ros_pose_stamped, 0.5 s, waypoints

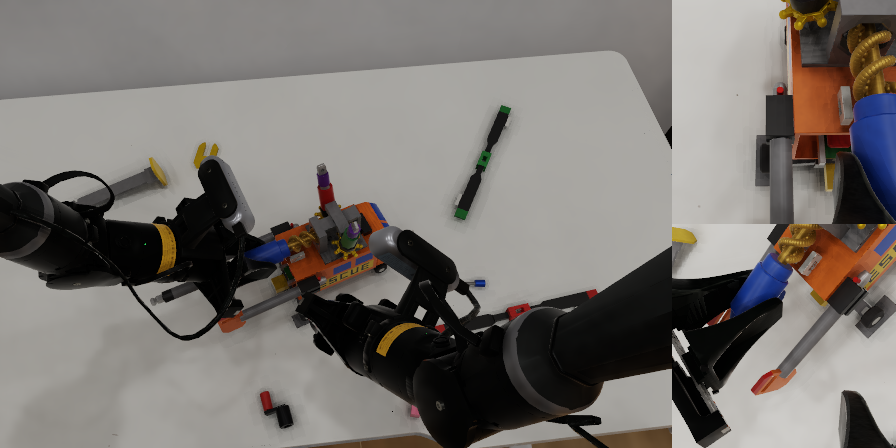R 239 -1 153, 55 36 -75, -33 -73 -59, 27. L 347 76 107, 23 -68 -70, -95 -32 0, 26. Camera 19 24 718, 51 -6 -86, -11 -99 0
right_pose: {position: {x: 0.2391, y: -0.0012, z: 0.1534}, orientation: {x: -0.902, y: 0.253, z: -0.230, w: 0.266}}
right_gripper: {position: 0.0271}
left_pose: {position: {x: 0.3467, y: 0.0764, z: 0.1070}, orientation: {x: 0.751, y: -0.535, z: 0.314, w: 0.227}}
left_gripper: {position: 0.0260}

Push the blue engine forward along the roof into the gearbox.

right_pose: {position: {x: 0.2393, y: -0.0013, z: 0.1534}, orientation: {x: -0.901, y: 0.253, z: -0.229, w: 0.267}}
right_gripper: {position: 0.0262}
left_pose: {position: {x: 0.3527, y: 0.0626, z: 0.1061}, orientation: {x: 0.753, y: -0.535, z: 0.313, w: 0.221}}
left_gripper: {position: 0.0145}
